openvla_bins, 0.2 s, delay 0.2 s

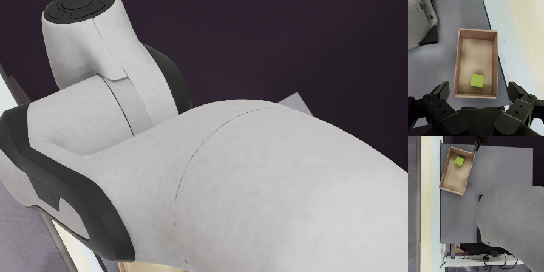R -89 93 828, 8 66 75, -95 27 -14, 85. Camera 960, 0 -29 -96

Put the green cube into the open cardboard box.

128 128 128 127 129 127 255
